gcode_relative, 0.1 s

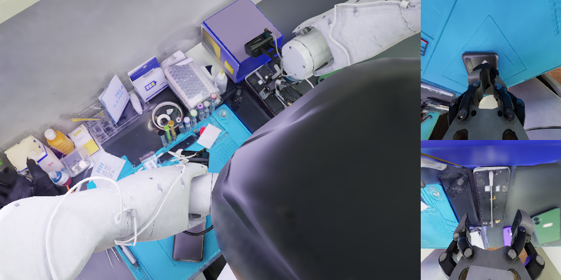R 377 -342 60, 20 -1 -98, -5 -100 0, 96. L 255 23 32, 1 -1 -100, -67 -74 0, 0. Camera 159 64 906, 24 -19 -95, -63 -78 0

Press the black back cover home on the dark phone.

T2 G91 G1 X-8.5 Y7.7 Z1.2 A0.1 B0.3 C0.0 S0.0
